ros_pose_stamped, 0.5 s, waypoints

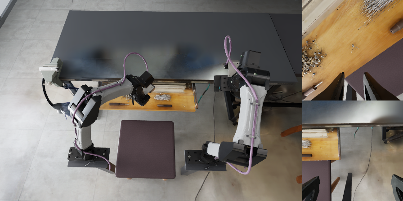R 275 -355 300, 46 -1 -89, 1 -100 2, 90. L 299 37 73, 16 -11 -98, -62 -78 -1, 25. Camera -160 -33 977, 46 2 -89, 3 -100 -1
right_pose: {position: {x: 0.2750, y: -0.3546, z: 0.2996}, orientation: {x: 0.972, y: 0.007, z: 0.236, w: 0.006}}
right_gripper: {position: 0.0896}
left_pose: {position: {x: 0.2993, y: 0.0369, z: 0.0729}, orientation: {x: 0.940, y: -0.327, z: 0.091, w: 0.025}}
left_gripper: {position: 0.0245}

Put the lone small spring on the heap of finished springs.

left_pose: {position: {x: 0.3116, y: 0.0274, z: 0.0514}, orientation: {x: 0.942, y: -0.322, z: 0.092, w: 0.029}}
left_gripper: {position: 0.0244}
